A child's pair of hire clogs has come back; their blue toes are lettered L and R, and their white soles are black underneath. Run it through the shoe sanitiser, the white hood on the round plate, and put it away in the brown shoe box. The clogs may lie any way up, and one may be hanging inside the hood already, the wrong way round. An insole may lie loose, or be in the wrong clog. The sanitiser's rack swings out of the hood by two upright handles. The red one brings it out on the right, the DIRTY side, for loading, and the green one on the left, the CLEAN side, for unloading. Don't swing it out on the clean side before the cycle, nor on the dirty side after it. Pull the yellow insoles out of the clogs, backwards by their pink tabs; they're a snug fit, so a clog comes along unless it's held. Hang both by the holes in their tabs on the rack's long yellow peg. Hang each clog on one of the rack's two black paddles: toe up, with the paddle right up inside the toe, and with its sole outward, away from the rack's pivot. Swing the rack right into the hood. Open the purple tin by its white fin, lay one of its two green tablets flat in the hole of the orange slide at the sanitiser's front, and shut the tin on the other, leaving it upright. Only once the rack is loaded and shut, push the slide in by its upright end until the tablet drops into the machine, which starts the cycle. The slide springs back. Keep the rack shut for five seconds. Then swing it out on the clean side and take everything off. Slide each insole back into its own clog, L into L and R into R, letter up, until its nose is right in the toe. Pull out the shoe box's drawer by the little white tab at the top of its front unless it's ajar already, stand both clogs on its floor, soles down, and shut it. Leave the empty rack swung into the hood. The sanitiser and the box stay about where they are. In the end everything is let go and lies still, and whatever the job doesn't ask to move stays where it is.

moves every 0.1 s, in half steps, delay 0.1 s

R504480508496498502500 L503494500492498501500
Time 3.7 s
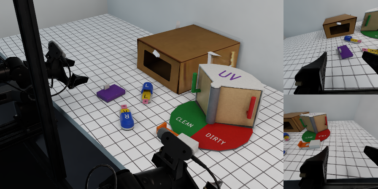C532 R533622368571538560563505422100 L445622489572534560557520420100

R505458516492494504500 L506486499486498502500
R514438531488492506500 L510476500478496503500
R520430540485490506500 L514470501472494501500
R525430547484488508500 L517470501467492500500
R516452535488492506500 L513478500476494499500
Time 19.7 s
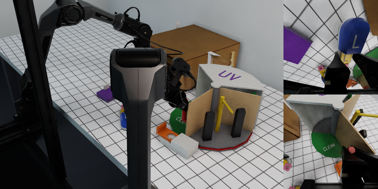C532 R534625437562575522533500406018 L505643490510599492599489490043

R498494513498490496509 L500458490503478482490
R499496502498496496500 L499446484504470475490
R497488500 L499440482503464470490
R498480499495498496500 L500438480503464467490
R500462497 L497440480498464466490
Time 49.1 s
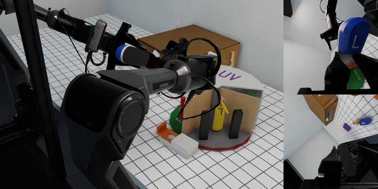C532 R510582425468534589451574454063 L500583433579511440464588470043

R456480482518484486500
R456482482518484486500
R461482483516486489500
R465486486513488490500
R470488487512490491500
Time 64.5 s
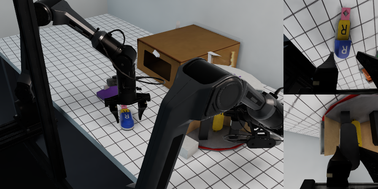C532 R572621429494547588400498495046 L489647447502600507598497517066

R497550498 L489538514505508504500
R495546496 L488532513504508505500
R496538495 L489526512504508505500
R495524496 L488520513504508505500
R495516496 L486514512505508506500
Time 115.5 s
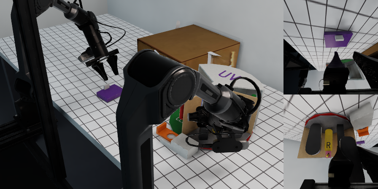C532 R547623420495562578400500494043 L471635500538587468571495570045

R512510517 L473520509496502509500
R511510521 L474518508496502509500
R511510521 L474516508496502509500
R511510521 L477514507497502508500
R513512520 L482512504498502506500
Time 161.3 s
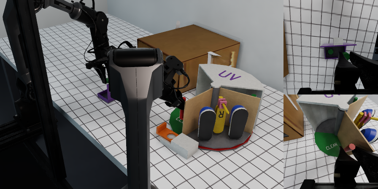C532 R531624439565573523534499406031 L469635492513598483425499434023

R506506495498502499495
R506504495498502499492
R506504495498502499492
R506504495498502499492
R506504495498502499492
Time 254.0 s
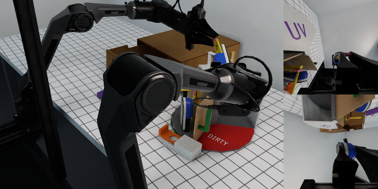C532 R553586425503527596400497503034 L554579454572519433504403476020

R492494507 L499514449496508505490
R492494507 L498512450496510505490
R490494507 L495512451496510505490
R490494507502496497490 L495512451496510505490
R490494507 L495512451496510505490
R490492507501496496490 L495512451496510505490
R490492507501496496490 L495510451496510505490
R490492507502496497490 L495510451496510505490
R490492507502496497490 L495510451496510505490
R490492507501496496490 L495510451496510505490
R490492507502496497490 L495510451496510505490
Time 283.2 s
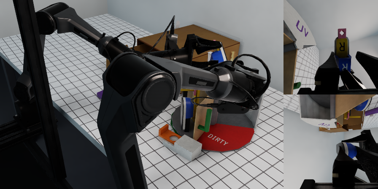C532 R552585426501527596400499501034 L553582435598495517500403474062

L513506502
L513506502
L509506502
L504506501
L502506501500500503460
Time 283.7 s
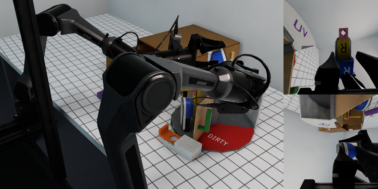C532 R552585426501527596400499501034 L555582435598496517500403474062

L502504501500500503460
L500502500499500502460
L500498500500500500460
L500498500500500500460
L498498499500500500460
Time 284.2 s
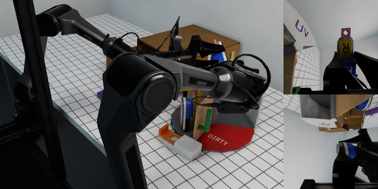C532 R552585426501526596400499501034 L555583436598497517501404474046

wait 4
R498500499500500500514
R498500499500500500514
R498500499500500500511
hold
hold
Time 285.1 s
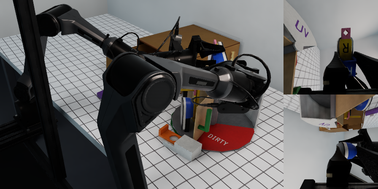C532 R552585426501526596400499501046 L555583436598497517502404473046

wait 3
R500496490
R499494479
R500488460
R498484446
R498484450
R496488459
R495492476
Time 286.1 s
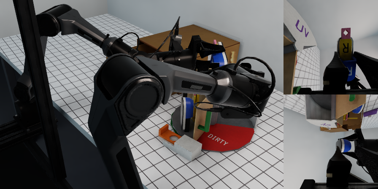C532 R552583418502527596400500502046 L555583436598497517502404473046

R497496488
R496496495 L499504504504504505490
R498498496 L497512510508508513490
R497502500499496494500 L490522523516514525490
R495506504497492488500 L485530536526516532490
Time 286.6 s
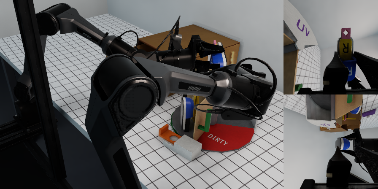C532 R552583416501527596400500501046 L555584436599501515505404473046

R489514512494484475500 L477532550531518536490
R485520516493476467500 L470530560532520537490
R484522521492472461500 L462528567533520535490
R484520521493472460500 L457524570535520534490
R489514514496480469500 L467520550526514525490
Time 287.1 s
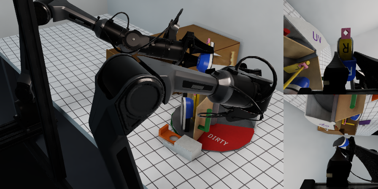C532 R549586418496532595402518490046 L549589447597522504522413456046

R489512514496480472500 L464518551526514525490
R489512514496478469500 L456520557528514526490
R492512514496480472500 L459518554525512524490
R490512513496480472500 L455518559525512524490
R490512513497480470500 L451520561526514525490
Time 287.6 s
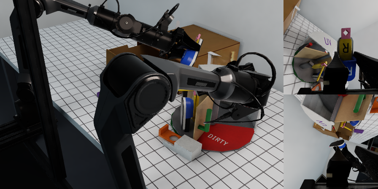C532 R546589420490536593410536476046 L540591459593538500530426440046

R492510511496480472500 L454520558525514524490
R493510512497480470500 L450520560523514523490
R492510514497478470500 L446520562523514525490
R493510512497480470500 L449520557522512524490
R492510511497480470500 L448520558522512524490
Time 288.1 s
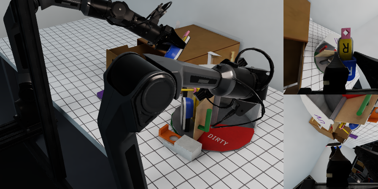C532 R544591422484541590422551463046 L530593471586551499534442426046

R492510511499478469500 L446520564525514524490
R494510511499480472500 L448516561523514523490
R496510512497480470500 L450514562523514523490
R494510511499478469500 L449514564525516524490
R496510509499480472500 L451512561523516523490
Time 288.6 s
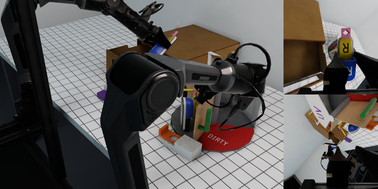C532 R541593424480546586439563452046 L520597484576565501536459416046

R497510510500478470500 L450514565522516524490
R497508510499478469500 L451518568521516526490
R496508509500478470500 L452522566519516525490
R496508509499478472500 L455530569518516526490
R496508509499478472500 L455534572517518528490
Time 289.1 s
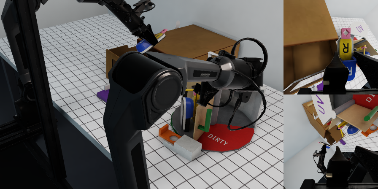C532 R539595425477551583460572444046 L510599497566575504531477408046

R496508509499478472500 L456534574517518528490
R497508508499478472500 L457536576515520527490
R497508508499478472500 L459540574512520527490
R497508508499478472500 L459542577512520527490
R500504507501484478500 L469534554507514520490
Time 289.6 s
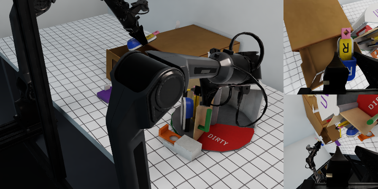C532 R537596426474556578481577439046 L502604513554584505522492403046

R500506507499480474500 L472532549507514518490
R498508509500474467500 L474534551504514518490
R496508509499470462500 L481526538502512514490
R496510509499466459500 L487520520500506510490
R498510509499466459500 L492512507499502504490
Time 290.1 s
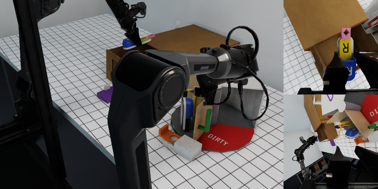C532 R535598427473562574507577437046 L497609523545589505514499401046

R500510507499466459500 L494508501
R500510507499466459500 L494508501
R500510507499464459500 L496508502
R501510508497464460500 L496508502
R503512510497464460500 L494508501
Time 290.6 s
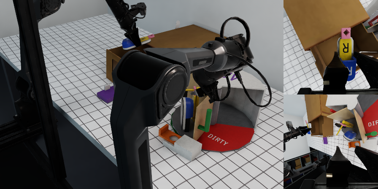C532 R533599427474571566541570442046 L497609523545589505514499401046

R503512510495464461500 L496508502
R506512509495464461500 L496508502
R506512509495464461500 L494508501
R506514509495464461500 L494508501
R507514510493464462500 L496508502
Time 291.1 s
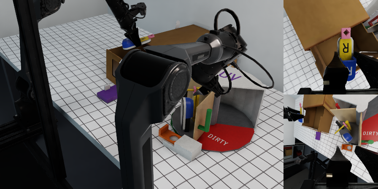C532 R533602428478579557570553453046 L497609523545589505514499401046

R512516511493464462500 L496508502
R513516512492464461500 L494508501
R513518515492464461500 L494508501
R514520518489464462500 L496508502
R515520519489464462500 L496508502
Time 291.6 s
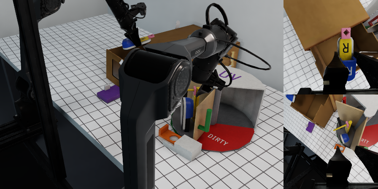C532 R533606429485587546591531471046 L497609523545589505514499401046

R516522522488464463500 L494508501
R516524522488464463500 L494508501
R513528522490470470500 L496508502
R511526521493478477500 L496508502
R511522521496484482500 L494508501
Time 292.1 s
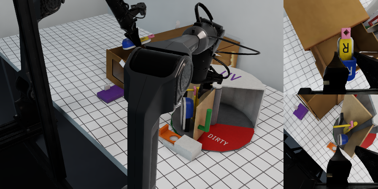C532 R534611432495594535599509492046 L497609523545589505514499401046

R511516521498488486500 L494508501
R510514520500492490500 L496508502
R508514519503496492500 L496508502
R508514519504496495500 L496508502
R507516518504498495500 L494508501
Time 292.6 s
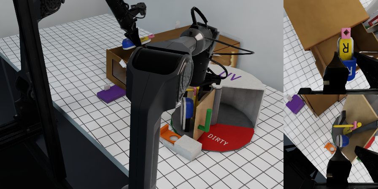C532 R535615434498595532600503497046 L497609523545589505514499401046

R506514512 L494508501
R504510511 L496508502
R504506508 L496508502
R504506508 L496508502
R505506506 L494508501
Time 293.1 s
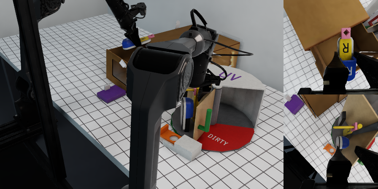C532 R535616435499594533600502497046 L497609523545589505514499401046

R505506506 L494508501
R505506506 L496508502
R505504506 L497508500
R504504508 L496506499
R504504505 L497506500
R504502505 L497508500
R504502505 L497508500
R502502504 L497506500
R502502504 L497506500
R502502504 L497508500
R504502505 L497506500
R504502505 L497506500
R502502504 L497506500
R502502504 L497508500
R502502504 L496508499
L497506500
L497506500
L497506500
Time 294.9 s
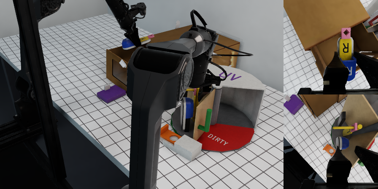C532 R536617435500594533600501498046 L497610523545589505514499401046

L497506500
L496506499
L498504499
L498504499
L497502498
L498502499
L498502499
R500502503 L497512498498502506490
R498506506501500498500 L497522498497502508490
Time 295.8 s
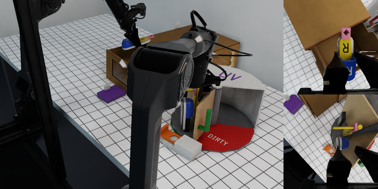C532 R536617435500594533600501498046 L497610523544589505514499401046

R497514510502500494500 L495540496496502512490
R498520513503500492500 L497552498496502515490
R499528512 L496564495497500518490
R500530510 L498568496497498518490
R500530510 L502566494498490516490
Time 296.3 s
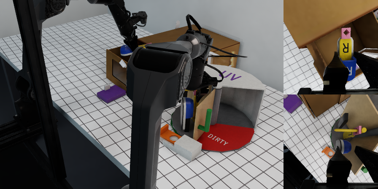C532 R535620438503594535600497501046 L495619524536593502513498401046

R500530510 L502562497499482514490
R500526507 L502558497499470512490
R499520504 L502556497499464512490
R500512500 L503554500498458509490
R501508498 L503554500498458509490
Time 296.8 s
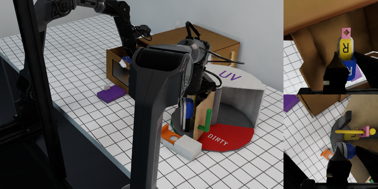C532 R535625440503594535600496500046 L494632523525597506530498404046

R500506497 L503554500498458509490
R500504497 L501554498498458509490
R500504497499502502460 L502552497498466506490
R500504497499502502460 L502550497499476504490
R500504497499502502467 L502542497500486503490
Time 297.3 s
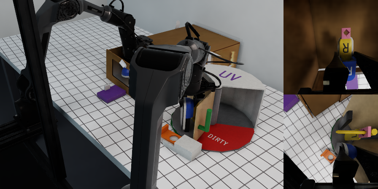C532 R535625440503594535600496500034 L494643523517598510555499416046

R500504497499504502467 L502536497499494502490
R500504497499504502467 L502528497
R500502497 L502526497
R500494497 L504520495
R500484497 L504518495
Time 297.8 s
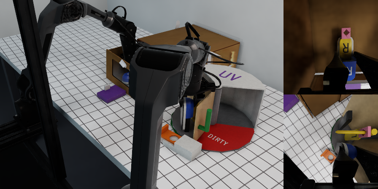C532 R535625440503594535600496500034 L494649523515598510558499419046

R498466496 L504510495
R498450496 L504506495
R498438496 L504504495
R498434496 L504504495
R498446496 L504504495
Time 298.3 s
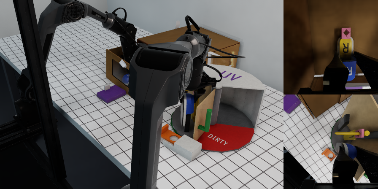C532 R535620440503594534600497500034 L494650523515598510558499419046

R494452495 L502504497
R489456494 L501504496
R486456495 L501502496
R486458495 L500502497
R484464495 L500502497
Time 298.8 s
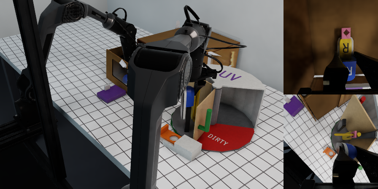C532 R534614440503594533600497499034 L494650523515598510558499419046

R484470495 L500502497
R482472497 L501502496
R482472497 L501502496
R485472496 L500502497
R492474497 L500502497
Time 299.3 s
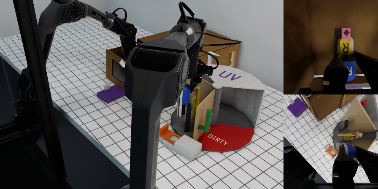C532 R531612440503594533600497500034 L494650523515598510558499419046

R497478498
R497480498 L500502497
R498480496
R498480496
R498480496
R498480496
R498480496
R500484497
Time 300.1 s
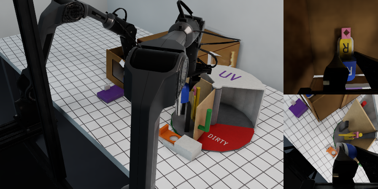C532 R530610440503594534600497499034 L494650523515598510558500419046

R500490500
R500496500
hold
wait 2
R500500497501506506490
R498500496503512510490
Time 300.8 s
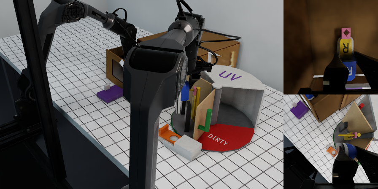C532 R530609439503594534600497498034 L494650523515598510558500419046

R495500494504522518490
R496502489505530526490
R497504488506536532490
R497504488506538535490
R496502489506540535490
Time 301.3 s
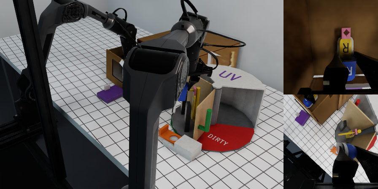C532 R529608438497593537598510482034 L494650523515598510558500419046

R496500492507540533490
R498500493507540533490
R501498496507540533490
R501496498507540533490
R501494498507540533490
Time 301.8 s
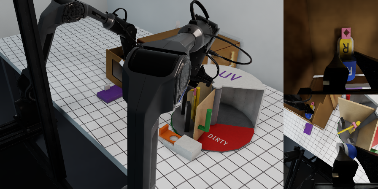C532 R528608436487590542585531458034 L494650523515598510558500419046

R501494498507540533490
R504494498507540533490
R504492498506540535490
R506490499506540535490
R506490499506540535490
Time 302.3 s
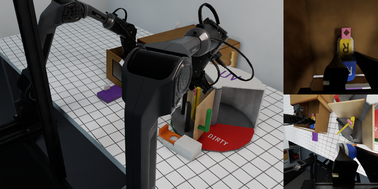C532 R528606435480585549562549439034 L494650523515598510558500419046

R506490499506540535490
R507488500506540535490
R507488500506540535490
R510486500506540535490 L498500499500500500514
R510486500508538536490 L498500499500500500510
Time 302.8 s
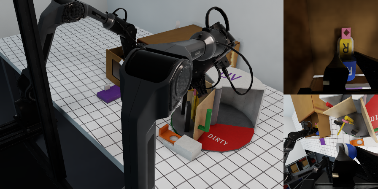C532 R528603434475579556531562428034 L494650523515598510558500419046

R512486501508538536490 L498500499500500500507
R514484501508538536490 L502496504
R514484501508538536490 L504486505
R516484499508540536490 L504476505
R517484501507538538490 L505448506
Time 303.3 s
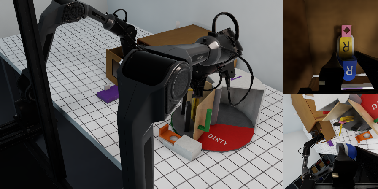C532 R530600434473570566498568426034 L493651522514599509558499418055

R517482501507538538490 L507422508504498495500
R518482499508536536490 L510400510507498490500
R518482499506534535490 L510392510508498489500
R517488501507526528490 L507410510507498490500
R517488501507526528490 L506410509507500490500
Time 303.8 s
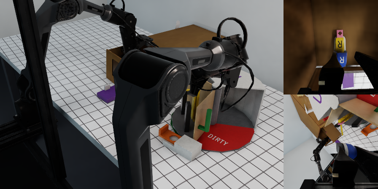C532 R532596433474562574466565433034 L494639522516598510558499418055

R517486498507528528490 L506406509507500490500
R517488498506526525490 L504416508509500492500
R520486497508528529490 L504412508510498490500
R522484497507530533490 L504410508508498489500
R525480497508534539490 L521428483509502484500
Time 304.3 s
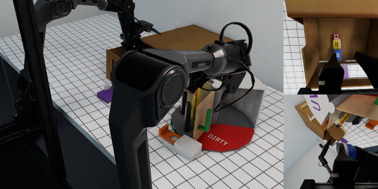C532 R535593433476555580445560442034 L495624522519597513557499418055

R528478496510534540490 L536448457509506482500
R522486497508526529490 L531468463508504486500
R520490497507522523490 L537478455507506485500
R519490495507520523490 L540478447507508485500
R522488494508522526490 L547476438506510482500
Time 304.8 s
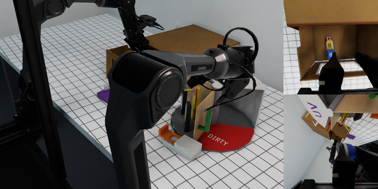C532 R538590432480548586425549455034 L500618514526595515554498416055

R518490496507518520490 L540476455507508485500
R518490496507518520490 L541474453508508483500
R519490495507520523490 L543472447506510482500
R523488493508522526490 L547468438507512480500
R519492495506518522490 L538470453507510485500
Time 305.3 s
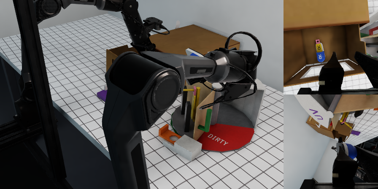C532 R540587431484542589415540466034 L508617501534593514547496412055

R519490495506518522490 L539470452507510485490
R520490493507518523490 L541470446508512483490
R524488491509520527490 L547468438507514480495
R520490493507518520490 L539470452506512482500
R520490493509518522490 L538470451506512482494
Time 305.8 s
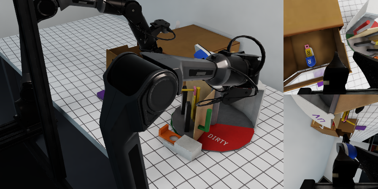C532 R544585430489537592407529477034 L515615488541590513537496407045

R522490491509518524490 L541470443506514482494
R524488491509520527490 L547470435507516480500
R520492493509516522490 L538472451506514482500
R520490490509516522490 L539474449506514482500
R523490490510518523490 L541478443506516479500
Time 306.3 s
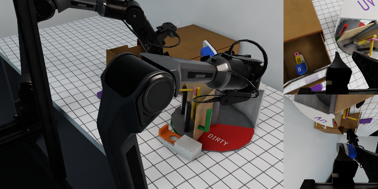C532 R547583429493532595402517487034 L522613475549586510526497404040

R527488488511520526490 L545478434507518478500
R522490491509516522490 L536482447505514481500
R519492492508514519490 L534488445505514481500
R516494492507512518490 L535494441505516481500
R516496492506512515490 L536494439504518478500
